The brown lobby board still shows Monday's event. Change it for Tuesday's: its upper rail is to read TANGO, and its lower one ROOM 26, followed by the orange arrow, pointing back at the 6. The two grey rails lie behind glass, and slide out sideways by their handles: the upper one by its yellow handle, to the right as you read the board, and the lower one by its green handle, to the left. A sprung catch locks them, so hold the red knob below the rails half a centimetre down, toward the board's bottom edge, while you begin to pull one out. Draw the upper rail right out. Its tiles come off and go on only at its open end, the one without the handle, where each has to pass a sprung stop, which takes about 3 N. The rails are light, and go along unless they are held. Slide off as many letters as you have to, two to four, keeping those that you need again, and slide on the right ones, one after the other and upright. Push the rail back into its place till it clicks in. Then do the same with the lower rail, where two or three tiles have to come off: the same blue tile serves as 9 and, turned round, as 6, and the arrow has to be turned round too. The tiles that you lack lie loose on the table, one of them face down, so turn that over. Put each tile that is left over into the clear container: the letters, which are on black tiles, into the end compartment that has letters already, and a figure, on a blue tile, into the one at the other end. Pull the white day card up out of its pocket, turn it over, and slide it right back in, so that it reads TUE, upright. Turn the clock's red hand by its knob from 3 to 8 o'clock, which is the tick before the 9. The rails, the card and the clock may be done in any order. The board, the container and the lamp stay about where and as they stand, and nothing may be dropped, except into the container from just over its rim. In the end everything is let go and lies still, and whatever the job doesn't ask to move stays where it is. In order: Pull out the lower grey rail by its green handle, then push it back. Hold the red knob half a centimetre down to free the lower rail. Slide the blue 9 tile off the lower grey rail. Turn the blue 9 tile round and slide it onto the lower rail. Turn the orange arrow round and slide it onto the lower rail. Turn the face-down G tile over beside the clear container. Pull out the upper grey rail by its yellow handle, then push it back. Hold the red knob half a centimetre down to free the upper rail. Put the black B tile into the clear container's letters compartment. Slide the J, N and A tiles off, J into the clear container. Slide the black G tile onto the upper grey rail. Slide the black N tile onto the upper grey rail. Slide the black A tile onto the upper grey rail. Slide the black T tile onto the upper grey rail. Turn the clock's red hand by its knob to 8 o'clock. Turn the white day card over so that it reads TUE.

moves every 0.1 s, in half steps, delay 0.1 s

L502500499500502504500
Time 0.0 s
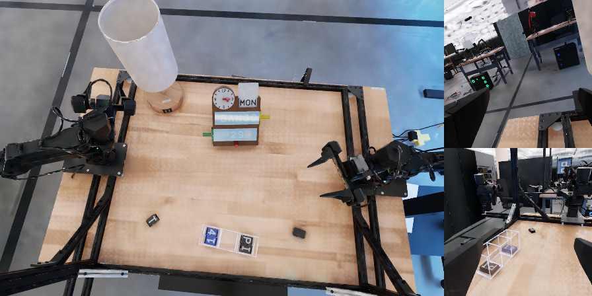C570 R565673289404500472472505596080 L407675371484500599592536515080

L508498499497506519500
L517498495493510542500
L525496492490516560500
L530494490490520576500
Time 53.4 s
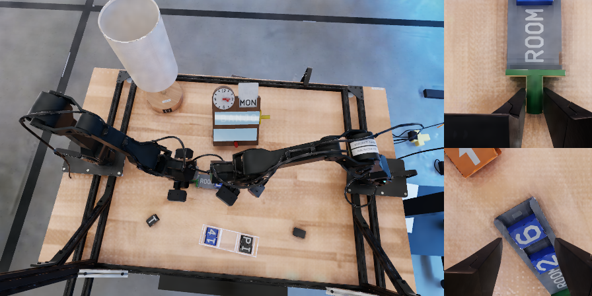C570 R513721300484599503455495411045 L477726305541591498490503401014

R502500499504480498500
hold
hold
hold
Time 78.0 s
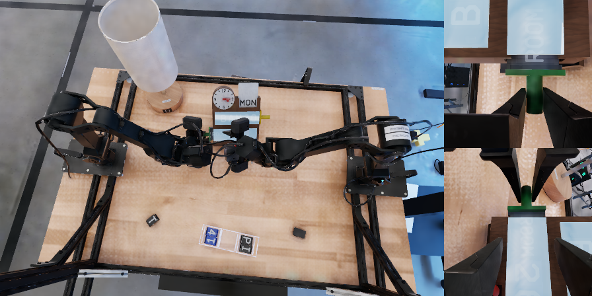C570 R503706335436556553499431572045 L488710344540562568503573432014

L504500498
L504500498
L504502498
L506502500
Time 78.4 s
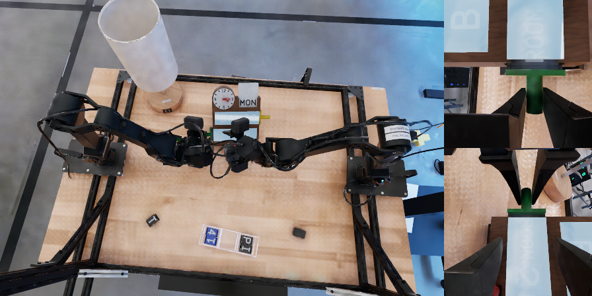C570 R503706335436556553499431572045 L489710344540562568503573432014

L504502500
L504502498
L506502498
L506502498
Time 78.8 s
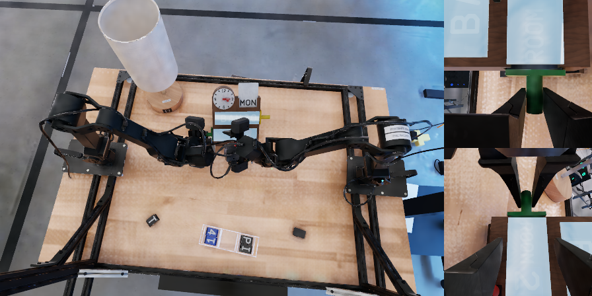C570 R503706335436556553499431572045 L490710344540562568503573432014

L504502500
hold
hold
hold
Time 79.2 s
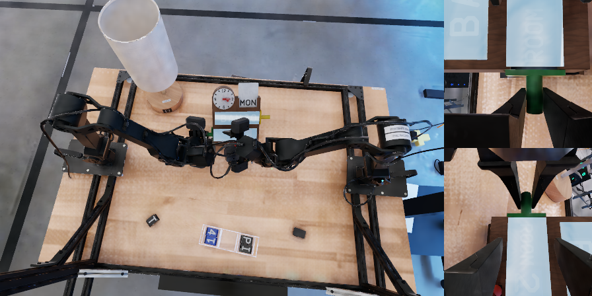C570 R503706335436556553499431572045 L490711344540562568502573432014

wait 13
L504500498499500498518
L504500498499500498518
L502502499498500501515
hold
hold
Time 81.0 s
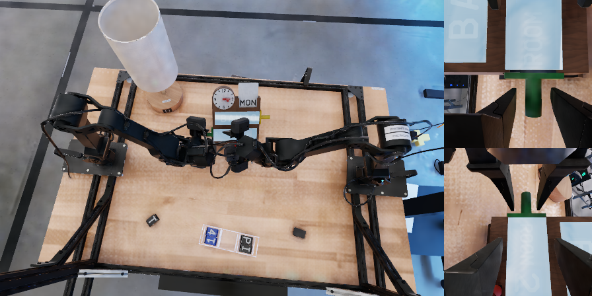C570 R503706335436556553499431572045 L491711344540562567502573431031

hold
hold
L496492491
L493484483
L491480478
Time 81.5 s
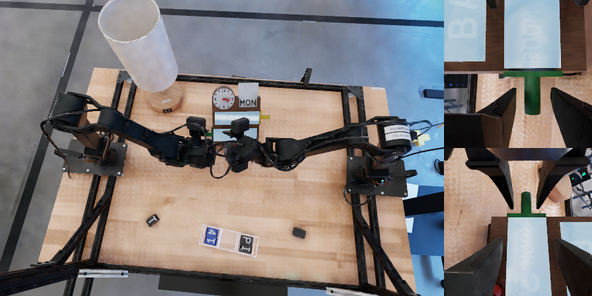C570 R503706335436556553499431572045 L490710343539563567502573431031

L492478480
L494482485
L497490493
hold
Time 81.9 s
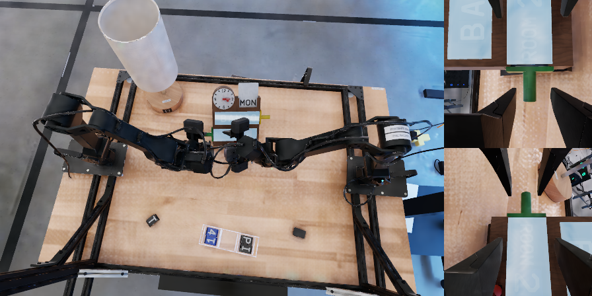C570 R503706335436556553499431572045 L489707340539563567502573431031

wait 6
R500502496501498497500
R499504483504492494500
R502512462507482484500
R505518444510472476500
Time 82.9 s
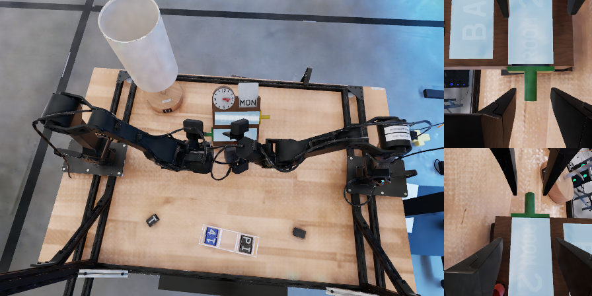C570 R503707332436558552492429570045 L489706340539563567502573431031

R508522430512464471500
R512526415514456466500
R520528403516448461500
R530530395519440457500
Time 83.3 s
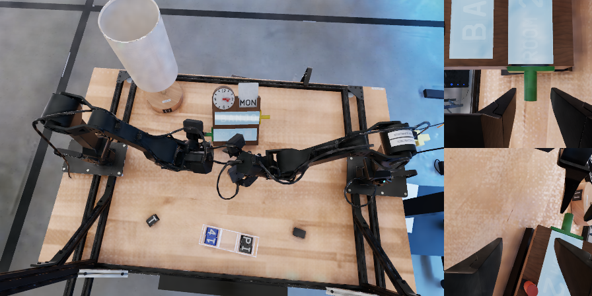C570 R507712316438569538456429556045 L489706340539563567502573431031

R541528390521434457500
R550528386521428457500
R563530385521424457500
R573526390522422459500
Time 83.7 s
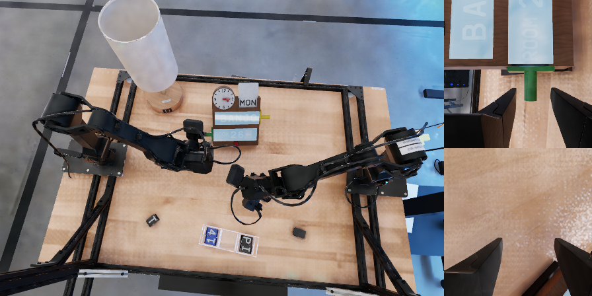C570 R517718294447582520418444514045 L489706340539563567502573431031

R582522395520422459500
R590518402518420460500
R594516414519420462500
R598512423516422465500
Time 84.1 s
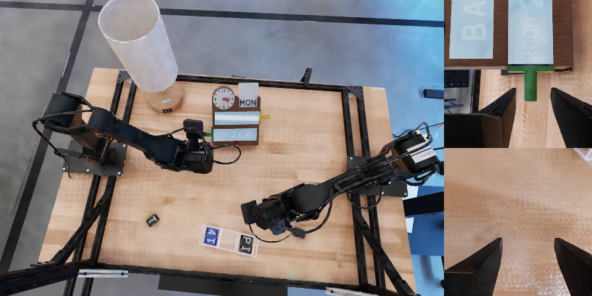C570 R533721277463593507412467467045 L489706340539563567502573431031

R596506434512426467500
R594502444509432470500
R587500453508438473500
R580498463507444475500
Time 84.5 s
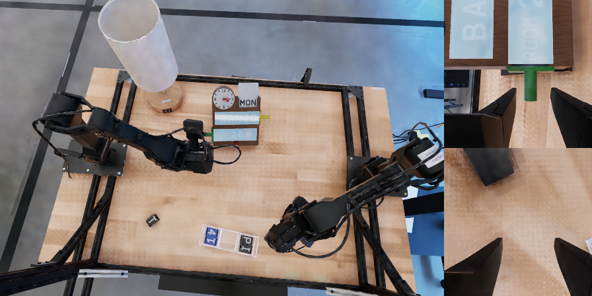C570 R552722264483598501435489425045 L489706340539563567502573431031

R571496473504452479500
R555496482502462484500
R542498487502472488500
R523498493501484493500
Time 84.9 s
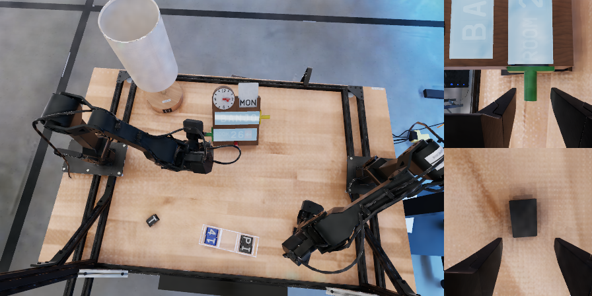C570 R565721259497600501462499408045 L489706339539563567502573431031

R509498496501494497500
hold
hold
hold
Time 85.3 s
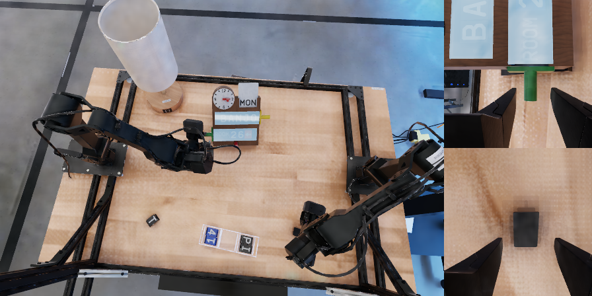C570 R567721259498600501465500407045 L489706339539563567502573431031

hold
R500512500
R504538500
R507546501
R504528500
R500508500
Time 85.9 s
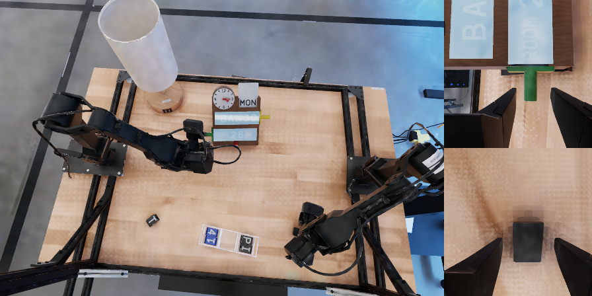C570 R567727259498600501465500406045 L489706339539563567502573431031

hold
hold
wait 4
R500500500500500500460
R500500500500500500460
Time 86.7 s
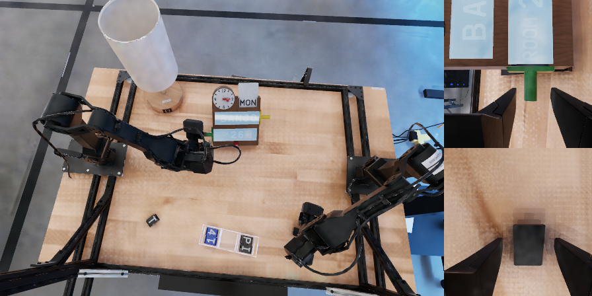C570 R568727259498600501465500406032 L489706339539563567502573431031

R500500500500500500468
R500500500500500500475
R500500500500500500475
R500500500500500500475
R500486500
R503476501
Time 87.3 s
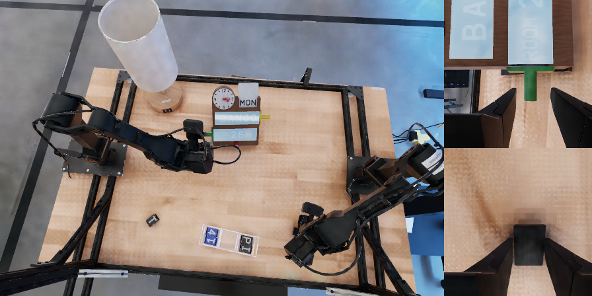C570 R567727259498600501465500406026 L489706339539563567502573431031

R500470500
R500478500
R499488498
R499496498
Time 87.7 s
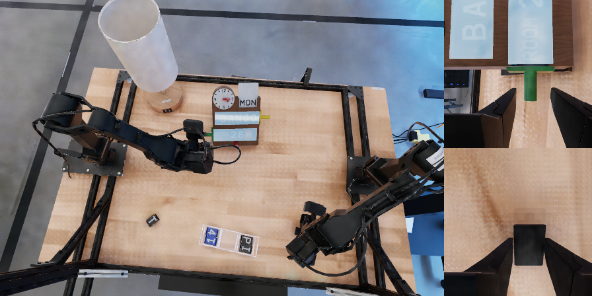C570 R568723259498600501465500406026 L489706339539563567502573431031

hold
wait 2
L502500499498500496500
L508496492489498485500
L515488485475498471500
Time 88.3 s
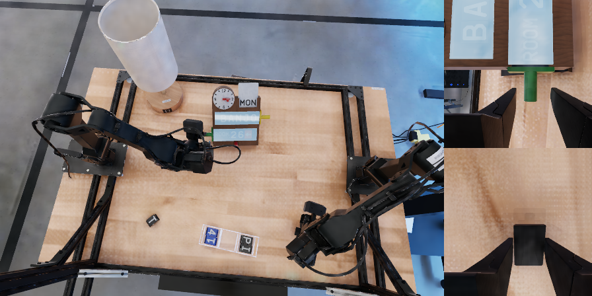C570 R568722259498600501465500406026 L489706339542562566505571430031

L524480475463496457500
L530470468454498447500
L534456462447500440500
L534438458440504434500
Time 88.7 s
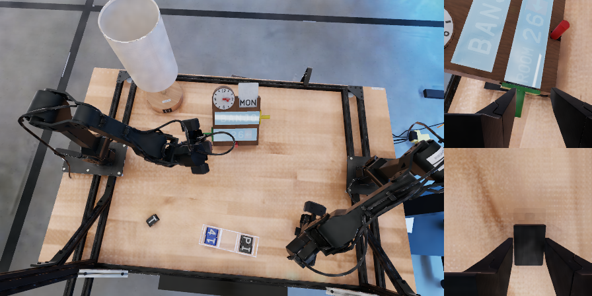C570 R568722259498600501465500406026 L493702334559563551524547415031

L531420455437506431500
L521406452439512430500
L511396452442518433500
L496392454448522437500
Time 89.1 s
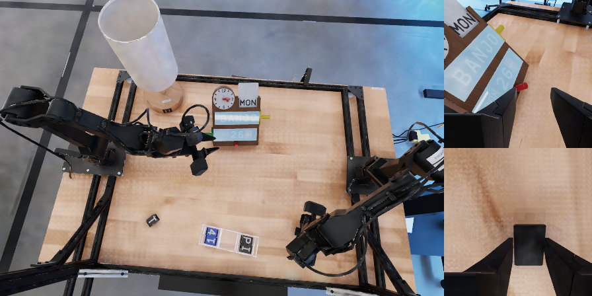C570 R568722259498600501465500406026 L499684325590540520527487404031

L486394456453524444500
L476406462462524451500
L473420470471522460500
L475440476479516470500
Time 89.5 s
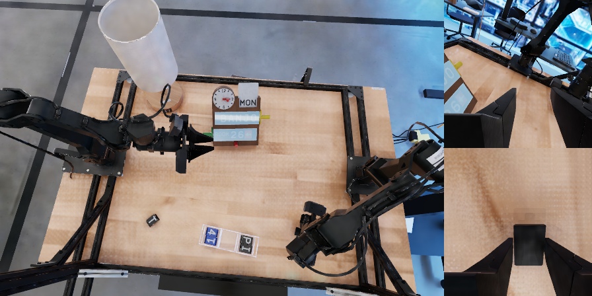C570 R568722259498600501465500406026 L496667318599512500505458410031

L483464485489510483500
L491486495495504493500
hold
hold
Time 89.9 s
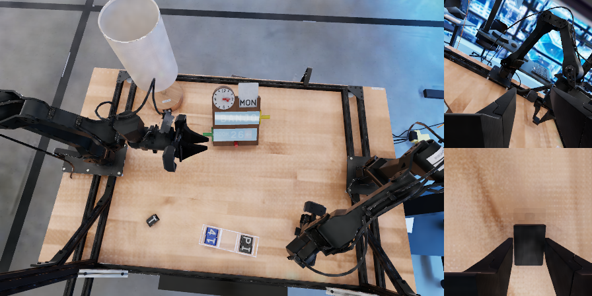C570 R568722259498600501465500406025 L494661315600501493495451413031

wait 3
R494498500499502503490
R482496503494510507490
R463490505487522516490
R443486508481536523490
R427476513475544530490
